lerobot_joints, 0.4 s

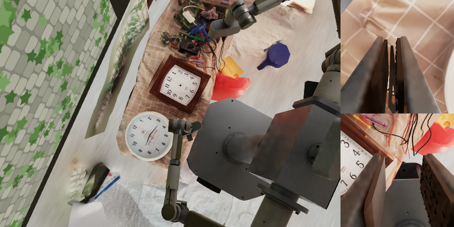R joints -4 32 -111 -93 -88 -78, 436 -389 349, 1 0 -100, -74 -67 -1, 23. L joints 33 81 -74 118 -79 -27, 356 83 103, -6 2 -100, 66 75 -2, 5. Camera 410 182 1496, 6 -11 -99, -88 -48 0
{"right_j1.pos": -3.6, "right_j2.pos": 32.5, "right_j3.pos": -111.4, "right_j4.pos": -93.1, "right_j5.pos": -87.6, "right_j6.pos": -78.2, "right_grip.pos": 27, "left_j1.pos": 33.3, "left_j2.pos": 81.0, "left_j3.pos": -74.3, "left_j4.pos": 117.8, "left_j5.pos": -79.4, "left_j6.pos": -27.2, "left_grip.pos": 6}

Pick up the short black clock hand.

{"right_j1.pos": -3.6, "right_j2.pos": 32.5, "right_j3.pos": -111.4, "right_j4.pos": -93.1, "right_j5.pos": -87.6, "right_j6.pos": -78.2, "right_grip.pos": 26, "left_j1.pos": 33.5, "left_j2.pos": 80.7, "left_j3.pos": -74.8, "left_j4.pos": 118.2, "left_j5.pos": -79.2, "left_j6.pos": -4.0, "left_grip.pos": 2}
